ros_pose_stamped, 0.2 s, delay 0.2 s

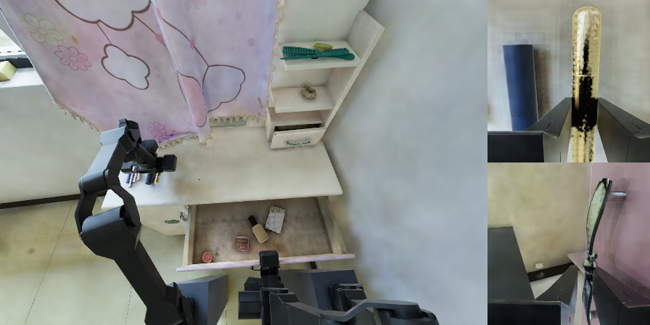R 80 -36 -90, 40 -2 -92, 92 1 40, 8. L 450 369 40, 15 -1 -99, -2 -100 1, 14. Camera 95 50 640, 53 -3 -85, -7 -100 0
right_pose: {position: {x: 0.0804, y: -0.0361, z: -0.0900}, orientation: {x: 0.690, y: 0.694, z: 0.138, w: 0.151}}
right_gripper: {position: 0.0079}
left_pose: {position: {x: 0.4502, y: 0.3693, z: 0.0400}, orientation: {x: 0.997, y: -0.009, z: 0.073, w: 0.005}}
left_gripper: {position: 0.0137}

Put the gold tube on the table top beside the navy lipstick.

right_pose: {position: {x: 0.0803, y: -0.0361, z: -0.0900}, orientation: {x: 0.691, y: 0.694, z: 0.139, w: 0.150}}
right_gripper: {position: 0.0027}
left_pose: {position: {x: 0.4531, y: 0.3741, z: 0.0182}, orientation: {x: 0.997, y: -0.003, z: 0.070, w: 0.007}}
left_gripper: {position: 0.0290}
